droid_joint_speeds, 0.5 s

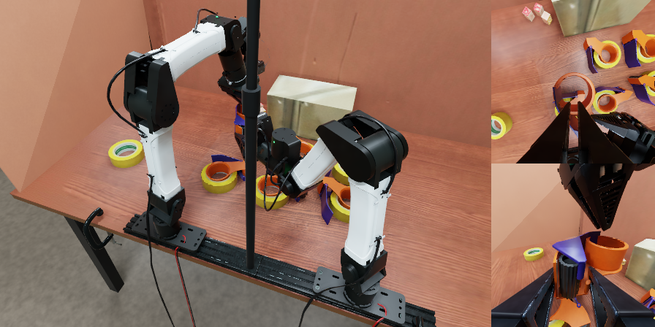R joints 54 103 37 64 -3 -1, 280 136 196, 56 83 -2, 83 -56 2, 41. L joints -14 94 99 -74 0 0, 354 162 262, 34 -9 -94, -25 -97 0, 9. Camera -396 -123 733, 70 26 -67, 35 -94 0

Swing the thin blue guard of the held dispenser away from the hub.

[0.00, 0.00, 0.00, 0.00, 0.00, 0.00, 1.00, 0.10, 0.00, -0.14, 0.08, 0.07, 0.11, 0.92]
